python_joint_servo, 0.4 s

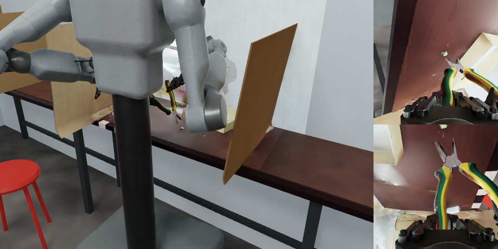R joints 104 -72 -157 128 151 30 78, 291 19 177, 19 74 -64, -98 16 -10, 21. L joints 118 -71 -26 -133 -138 10 -37, 192 25 148, 49 -67 -56, 86 25 45, 20. Camera -869 -678 604, 81 43 -40, 47 -89 0
right.servo_j([1.816, -1.255, -2.736, 2.230, 2.639, 0.518, 1.359])
right.gripper.move(0.021)
left.servo_j([2.052, -1.238, -0.450, -2.321, -2.413, 0.179, -0.651])
left.gripper.move(0.020)

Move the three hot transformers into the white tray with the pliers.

right.servo_j([1.820, -1.248, -2.743, 2.220, 2.635, 0.526, 1.369])
right.gripper.move(0.000)
left.servo_j([2.060, -1.216, -0.436, -2.309, -2.410, 0.172, -0.627])
left.gripper.move(0.000)
